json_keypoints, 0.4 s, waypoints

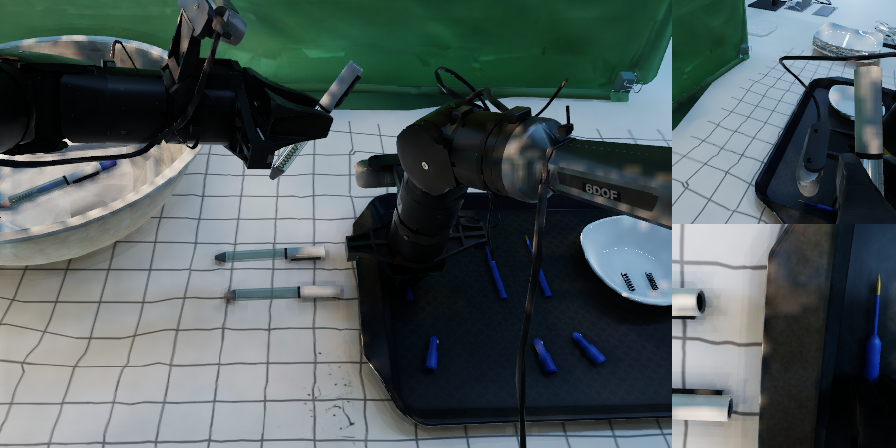R 392 -48 17, 16 1 -99, 12 -99 1, 6. L 411 57 219, 34 -89 -29, -92 -38 9, 13. Camera 9 48 518, 67 -3 -74, -1 -100 3
{"right": {"points": [373.1, -49.4, 135.2, 390.3, -35.2, 16.6, 393.4, -60.6, 16.8]}, "left": {"points": [370.2, 164.6, 254.9, 395.6, 51.1, 221.0, 426.3, 63.7, 218.0]}}

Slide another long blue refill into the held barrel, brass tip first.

{"right": {"points": [364.0, -68.9, 212.1, 394.8, -59.5, 96.0, 401.6, -78.2, 98.0]}, "left": {"points": [370.3, 164.4, 254.7, 401.9, 53.5, 220.2, 420.3, 61.1, 218.3]}}
